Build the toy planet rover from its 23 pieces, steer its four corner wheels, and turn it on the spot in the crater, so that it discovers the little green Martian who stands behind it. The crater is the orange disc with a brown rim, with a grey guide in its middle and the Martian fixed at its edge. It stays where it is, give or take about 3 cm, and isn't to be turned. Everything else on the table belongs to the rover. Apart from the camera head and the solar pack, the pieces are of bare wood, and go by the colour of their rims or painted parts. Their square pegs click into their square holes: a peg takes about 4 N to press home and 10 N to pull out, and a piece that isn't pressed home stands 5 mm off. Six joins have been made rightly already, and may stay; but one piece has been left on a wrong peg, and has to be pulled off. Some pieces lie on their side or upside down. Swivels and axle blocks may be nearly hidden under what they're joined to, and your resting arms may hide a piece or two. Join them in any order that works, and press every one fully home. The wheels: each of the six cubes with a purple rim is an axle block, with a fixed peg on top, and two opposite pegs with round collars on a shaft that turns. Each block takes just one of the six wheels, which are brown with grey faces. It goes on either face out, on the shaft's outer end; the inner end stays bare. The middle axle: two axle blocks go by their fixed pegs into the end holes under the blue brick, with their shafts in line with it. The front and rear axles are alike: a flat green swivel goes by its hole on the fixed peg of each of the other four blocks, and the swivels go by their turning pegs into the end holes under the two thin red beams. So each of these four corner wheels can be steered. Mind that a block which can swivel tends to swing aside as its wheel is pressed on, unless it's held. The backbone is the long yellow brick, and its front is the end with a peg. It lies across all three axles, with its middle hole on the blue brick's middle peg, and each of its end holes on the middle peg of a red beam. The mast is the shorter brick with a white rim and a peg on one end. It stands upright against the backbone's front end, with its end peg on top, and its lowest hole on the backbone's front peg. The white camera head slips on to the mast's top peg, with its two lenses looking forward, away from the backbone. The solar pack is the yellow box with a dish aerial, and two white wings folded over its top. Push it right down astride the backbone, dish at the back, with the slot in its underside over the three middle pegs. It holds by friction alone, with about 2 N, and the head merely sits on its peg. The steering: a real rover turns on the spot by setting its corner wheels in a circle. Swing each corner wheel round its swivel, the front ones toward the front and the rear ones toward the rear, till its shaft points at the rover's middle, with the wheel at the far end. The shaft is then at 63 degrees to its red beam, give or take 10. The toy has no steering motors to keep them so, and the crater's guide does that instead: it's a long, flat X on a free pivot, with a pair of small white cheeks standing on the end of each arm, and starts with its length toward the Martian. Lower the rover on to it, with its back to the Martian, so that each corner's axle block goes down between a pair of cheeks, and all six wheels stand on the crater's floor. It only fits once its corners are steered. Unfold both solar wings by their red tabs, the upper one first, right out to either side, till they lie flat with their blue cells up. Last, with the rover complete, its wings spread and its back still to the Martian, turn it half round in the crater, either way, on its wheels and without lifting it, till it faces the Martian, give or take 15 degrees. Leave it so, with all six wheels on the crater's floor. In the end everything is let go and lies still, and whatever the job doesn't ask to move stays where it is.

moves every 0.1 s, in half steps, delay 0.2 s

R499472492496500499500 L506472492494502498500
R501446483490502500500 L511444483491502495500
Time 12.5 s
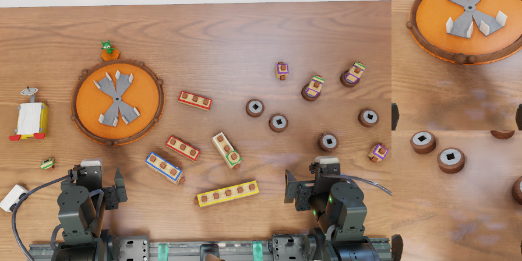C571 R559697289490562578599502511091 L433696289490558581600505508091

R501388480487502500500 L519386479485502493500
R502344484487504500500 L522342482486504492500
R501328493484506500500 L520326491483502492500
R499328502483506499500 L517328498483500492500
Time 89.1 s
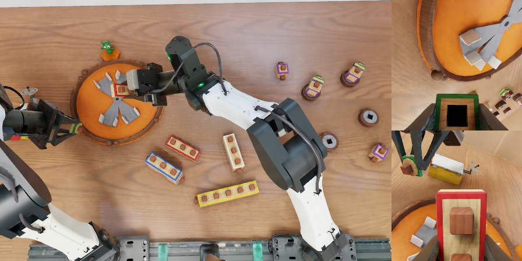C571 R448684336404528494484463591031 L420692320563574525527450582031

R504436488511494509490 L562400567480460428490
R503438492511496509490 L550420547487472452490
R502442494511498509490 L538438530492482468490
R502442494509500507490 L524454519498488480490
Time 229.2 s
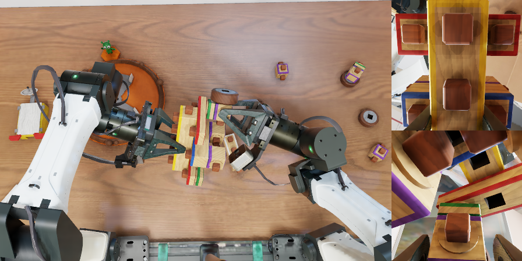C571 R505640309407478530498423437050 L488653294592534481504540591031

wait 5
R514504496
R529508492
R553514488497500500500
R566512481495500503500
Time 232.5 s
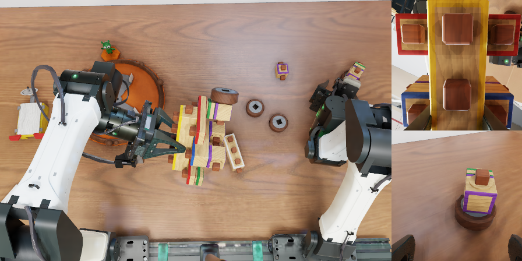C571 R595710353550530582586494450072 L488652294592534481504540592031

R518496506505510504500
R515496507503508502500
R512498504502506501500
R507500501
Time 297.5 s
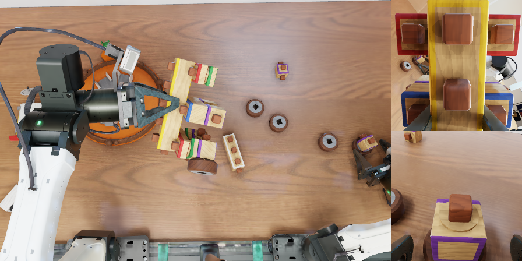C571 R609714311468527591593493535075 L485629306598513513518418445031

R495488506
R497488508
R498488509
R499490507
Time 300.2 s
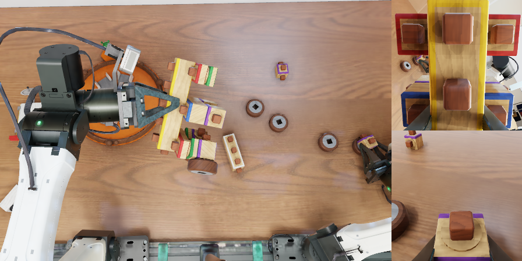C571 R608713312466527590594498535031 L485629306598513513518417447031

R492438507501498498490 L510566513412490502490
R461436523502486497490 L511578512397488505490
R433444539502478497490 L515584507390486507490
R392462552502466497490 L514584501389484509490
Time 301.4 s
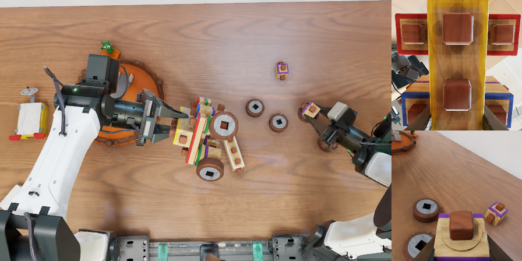C571 R559692328426522564558474577031 L488662305592538496524450583031

R348478444498460509490 L490514490473496502490
R360478432497462510490 L494502498491500498490
R369478424495462509490 L496496502
R391484434491470508490 L500494503
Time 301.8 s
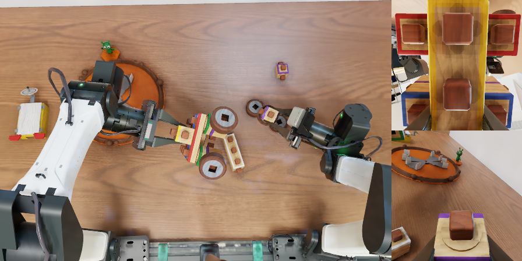C571 R531685320411516542535465587031 L486666303591541491523471593031

R410486449492480507490 L502494501
R440498473489492504490 L502494501
R461504492486502502490 L502496501
R485508503487508500490 L501496498
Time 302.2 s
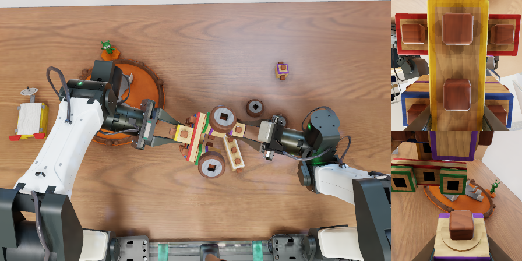C571 R514681310404511524519464591031 L486666303591541490523470593031

R495510506490508500490 L501496498
R501508506493508499490 L501494498
R500510503494506501490 L503496500
R500510503494504501490 L503496500
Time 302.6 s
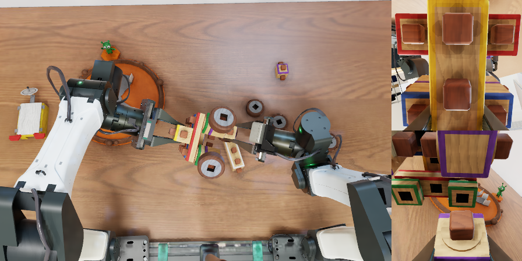C571 R512681310404512525520466592031 L486666303591541490524469592031

R502514501493504499490
R500516500491502498490
R500514500493502499490
R500510500
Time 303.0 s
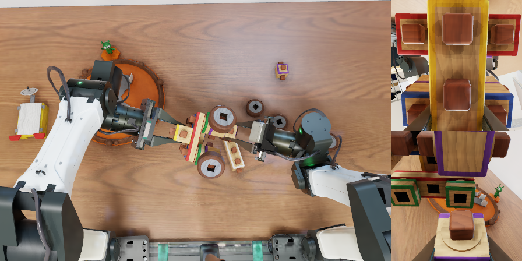C571 R512681310404511526521467592031 L486665303591539490523469592031

R500506500
hold
hold
hold
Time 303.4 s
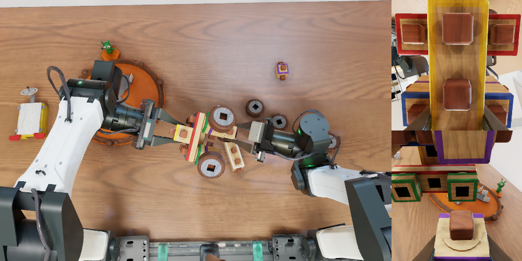C571 R512682310404512527522469593031 L486665303591539490523469592031

R493498502
R488498506
R480496509
R476492514
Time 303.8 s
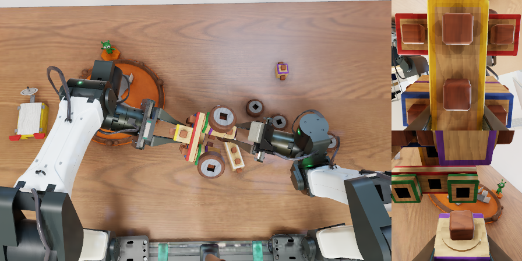C571 R511682310404512526521469593031 L486665303591539490523469592031

R476488517
R478484521
R487482520
R494484518
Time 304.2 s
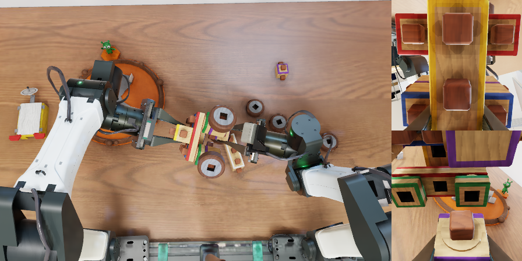C571 R507684309404513525520471593031 L486665303591539490523470592031

R498484516504502501490
R496484515
R496484515506500502490
R497484513506500502490
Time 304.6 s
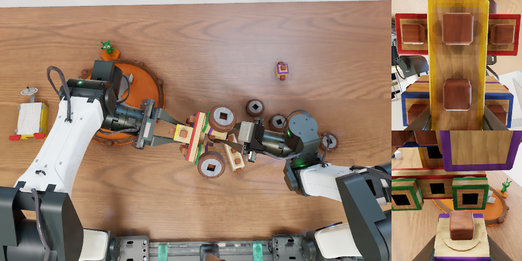C571 R507683310404514526521471593031 L486665303591539490523470592031

R498488509
R499492504
R499496504
hold
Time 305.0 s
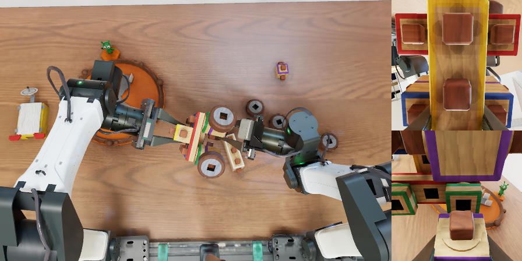C571 R506682311404512526522469593031 L486665303591539490523470592031

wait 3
R497500500
R493498502
R490498503
R489498501
R492498501
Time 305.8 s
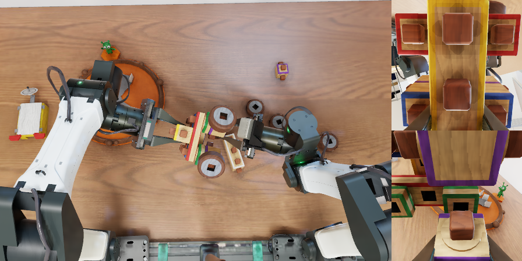C571 R505681312404512526521469593031 L486665303591539490523470592031

R496498502
hold
hold
hold
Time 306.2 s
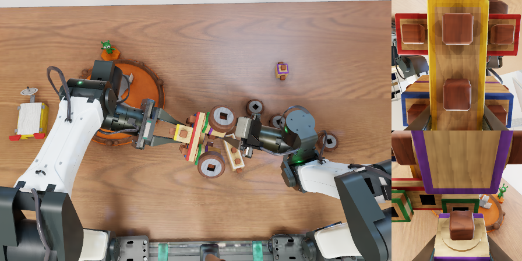C571 R505681312404512526522469593031 L486665303591539490523470592031

hold
R496500499
R496500499
R494500501
R494500501
R494500501
R494500501
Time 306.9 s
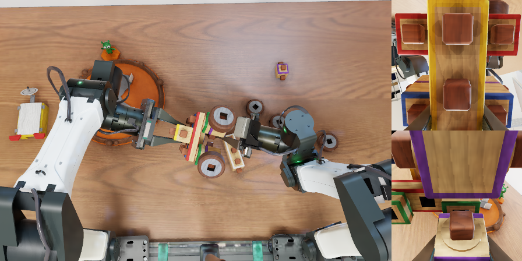C571 R504681312404512526522469593031 L486665303591539490523470592031

R494500501
hold
hold
hold
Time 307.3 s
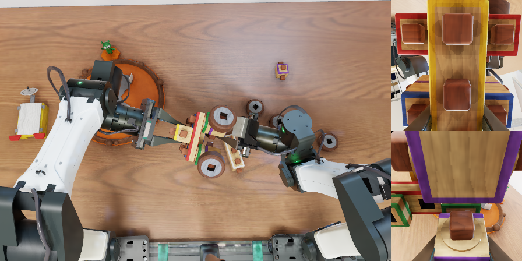C571 R503681312404512526522469593031 L486665303591539490523470592031

hold
R497498500 L501500498
R494496501 L504498498500502497490
R490492500502496501490 L508496496498502496490
R487490497 L509492495498502493490
R484488498503494502490 L513490493497504490490
R481486498505494504490 L517488491496504489490
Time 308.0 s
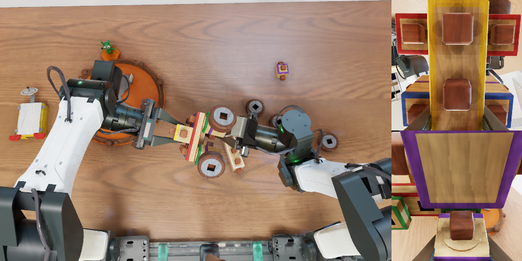C571 R502681313404512526522469593031 L486665303591539490523470592031

R481484495506494502490 L519486489497504488490
R481484495506494502490 L520484488496506486490
R482482494506494502490 L521486486496506486490
R482484494506494502490 L520486488498506486490
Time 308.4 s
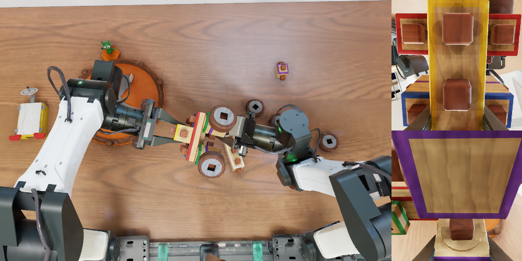C571 R501681313404512526521469593031 L486665303592539490523470593031

R484484495506494502490 L520486488497506488490
R484484495506494502490 L520484488496506486490
R482484494506494502490 L521486489498506486490
R484484495506494502490 L521484489498506486490
R484484495506492502490 L520484488496506486490
R482482494506492502490 L521484486496506486490
R484484495506494502490 L521484489498506486490
R488488496506496502490 L519486489497506488490
R494492498507498501490 L516488490497504490490
R496496499521502496490 L513490493499504492490
R500500500535504495490 L512492494498502493490
R498498499554508489490 L508494496
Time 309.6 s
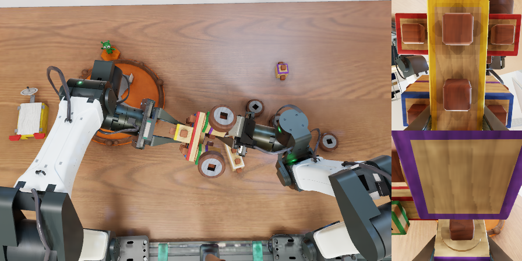C571 R501681313404512527522468592031 L486665303592539490523470593031

R498500496566510488490 L507498495497502498490
R499500494562510486490 L504500495
R499502494554508487490 L502502497497500500490
R499500494536504490490
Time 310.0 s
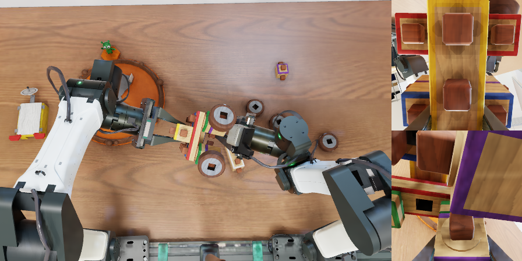C571 R501680314406507534524443578031 L486665303592539491523469592031

R501500493523502493490 L502500497
R501500493514502496490 L504500495
R499500492508500496490 L504500495
R499500492507500498490 L502500497
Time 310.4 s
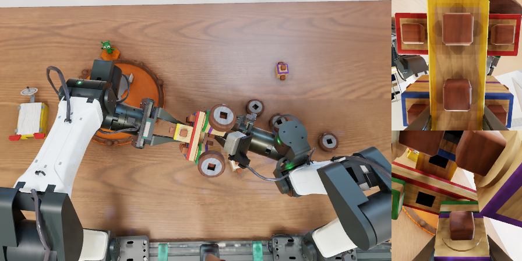C571 R501680315407506536523432569031 L486665303592539491523469592031

R499500492 L502500497
R499500492 L502500497
R501500493 L502500497
R501500493
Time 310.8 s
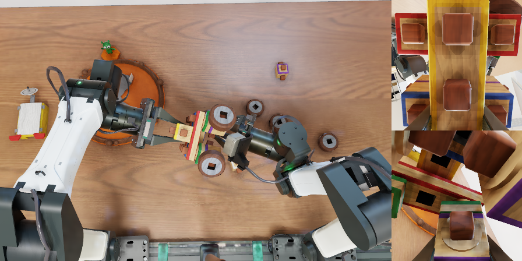C571 R501680315407505537523430567031 L486665303592539491522470593031

R499500494
R499498494
hold
hold
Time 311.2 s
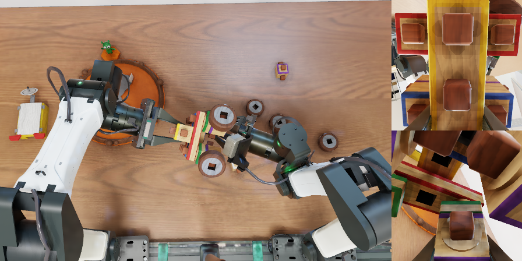C571 R501680314408506538523429567031 L486665303591539490523470593031

hold
hold
R500498500
L500500500
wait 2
R500498500500500500520
R500500500500500500520
R500500500500500500517
R505506507 L495500506
R504506508 L495500506
R504506508 L496500505
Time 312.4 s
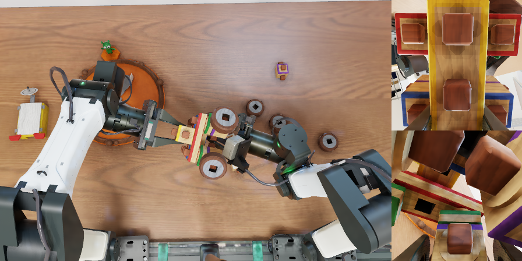C571 R501680313407505536522429567049 L487665302591539489524470593031

R504506508 L498500503
R504506508 L498500503
R504504508 L498500503
R502504504 L498500503
R502504504 L498500503
R502504504
R517504498
R532502492
R555504485497502500500
R568500472497500500500
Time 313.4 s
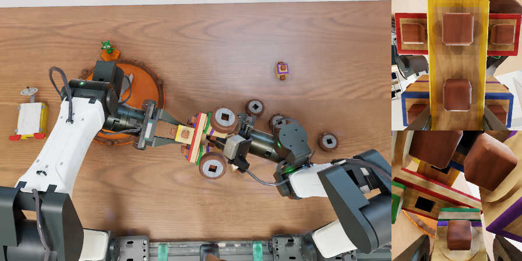C571 R503680314408505538523429567049 L487665302592539490523470593031

R572504499482512504511
R569510526469522506511
R572530567447544512515
R579538601436562516511
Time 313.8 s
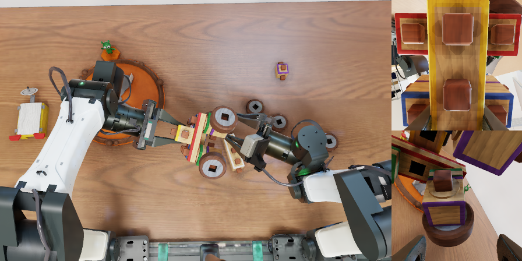C571 R515682316412509546530435570060 L487665303592539490523470593031

R592540626434580519510
R607544638434592522505
R618562637433600523500
R624568637436604523500
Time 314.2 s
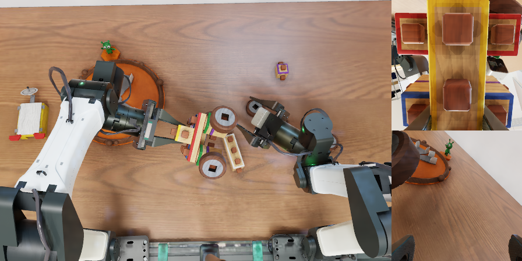C571 R527692331430527566557465574075 L487665303592539490523470593031

R629572627444610522500
R633574618452614518500
R622562591465602515500
R609548569476588511500
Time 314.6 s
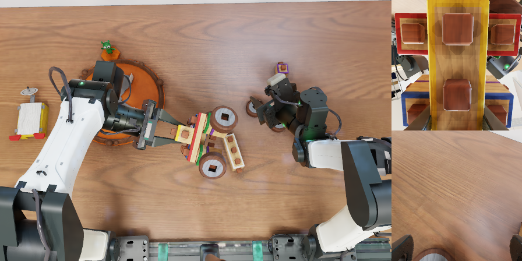C571 R542706350466550580590492543075 L487665303592539490523470593031

R576520540489560507500
R547504522499536504500
R527496511502520504500
R517496508502512504500
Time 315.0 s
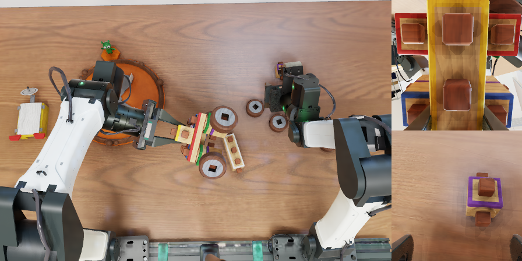C571 R553712357492559580599497511075 L487665303592539490523470593031

R511494509503508502500
R511494509502506501500
R508496509
R505496507
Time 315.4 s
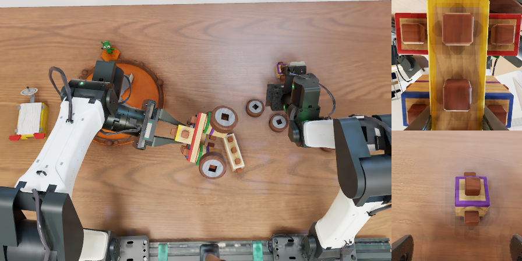C571 R555712357495559581600498507075 L487665303592539490523470593031

hold
hold
hold
R501506508
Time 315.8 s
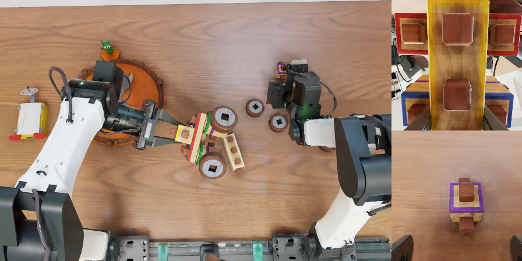C571 R555711358496558581600498506075 L487665303592539490523470593031

R502508520503498500500
R503514535
R502518545504496498500
R499516550504494498500
R496518547504494498500
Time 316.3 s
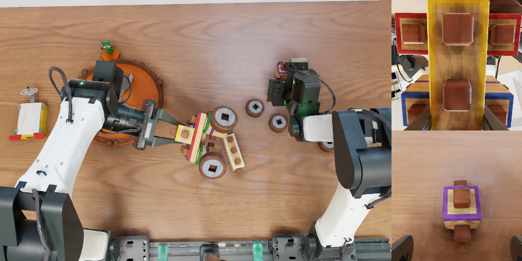C571 R556715363497559581600498505075 L487665303592539490523470593031

R493516538504494498500
R492514529504494498500
R492506517504494498500
R493498509504494498500
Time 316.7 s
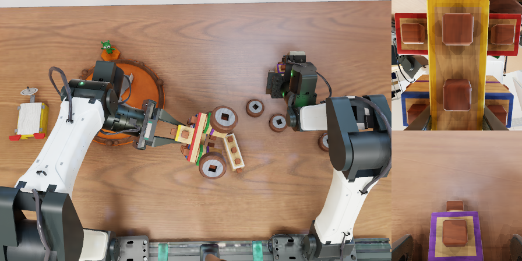C571 R557719369498558581600498504075 L487665303592539490523470593031

R493498502501494498500
R493498502501494498500
R493498502501494498500
R493500502
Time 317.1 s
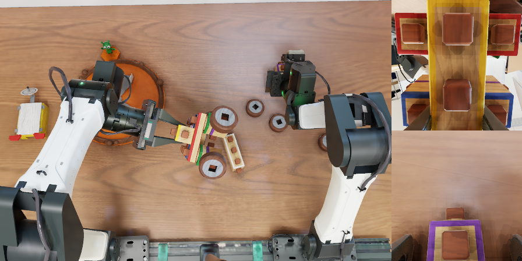C571 R557718370498557582600498505075 L487665303592539490523470593031

R493500502
R496500502
hold
hold
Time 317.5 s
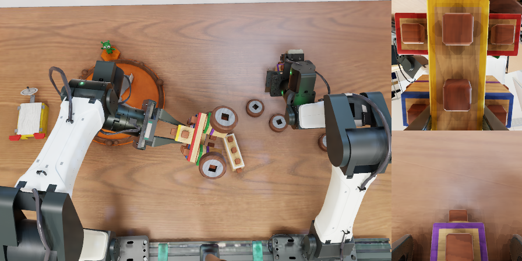C571 R556718371496557582600497507075 L487665303592539490523470593031

hold
hold
R500500500500500500460
R500500500500500500460
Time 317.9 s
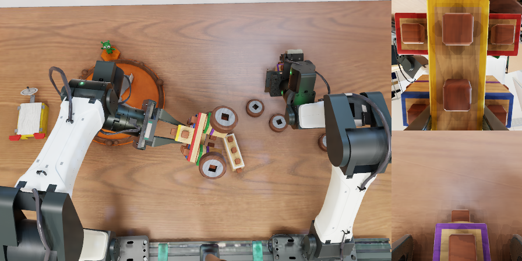C571 R556718371496557582600497507075 L487665303592539490523470593031

R501500498500500500460
R500500500500500500464
R500500500500500500470
R501500498500500500470
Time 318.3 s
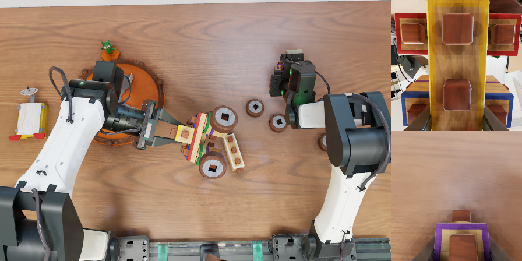C571 R556718371496557582600497507031 L487665303592539490523470593031

R501500498500500500470
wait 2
R500488500
R500476500
R502452497498500496490
R505428497498498493490
R517422485494492472490
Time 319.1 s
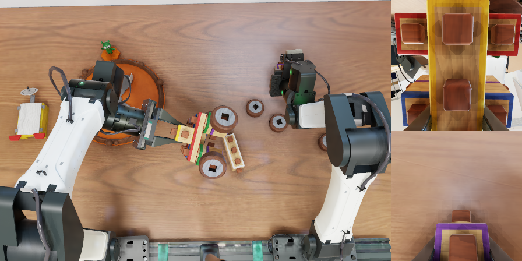C571 R556718370496559580600497508031 L487665303592539490523470593031

R527420478490486454490
R542438460481472431490
R555454447473464415490
R564462436465454406490
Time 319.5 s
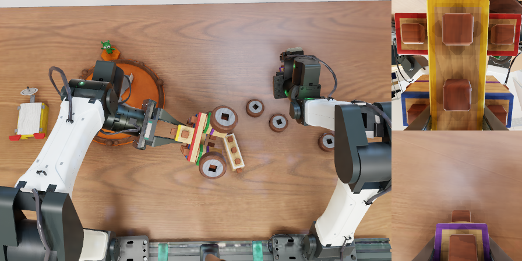C571 R559713363500571571597482518031 L487665303592539490523470593031

R566464430460448405490
R567454425457440410490
R566448423454436413490
R566440420451432417490
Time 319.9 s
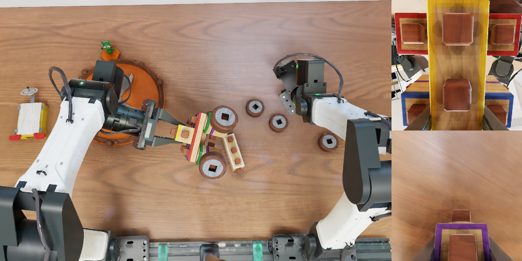C571 R568713348517585550573456552031 L487665303592539490523470593031

R563438417447428422490
R561436413442426428490
R562432412438424433490
R558432414438424440490
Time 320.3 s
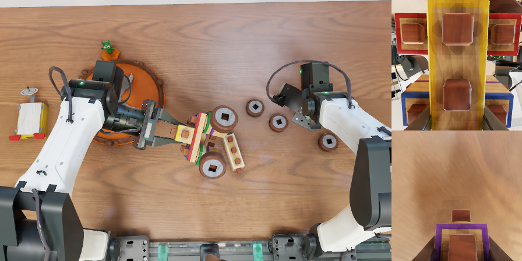C571 R576708331533590528531461587031 L487665303592539490523470593031

R556432419438426446490
R546452439451440459490
R538474456462454467490
R526496470477472477490
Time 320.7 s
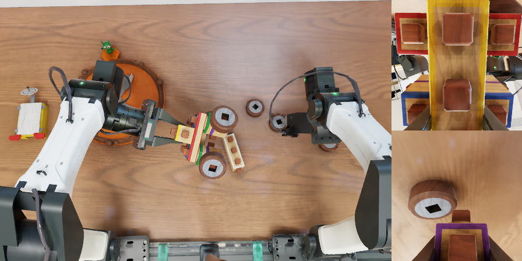C571 R583700318547587512490491599031 L487665303592539490523470593031

R518512474485484483490
R514510476489492488490
R512504482493496492490
R511502483493498492490
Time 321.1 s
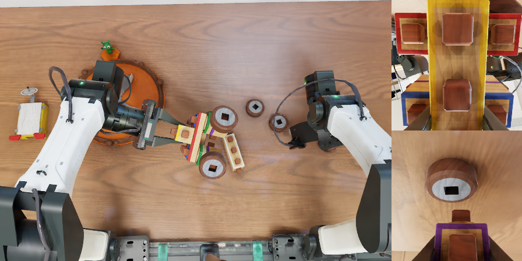C571 R585701316551585512478500598031 L487665303592539490523470593031

R509502482496500492490
R509502482496500492490
R509502482496500492490
R507498488497500495490
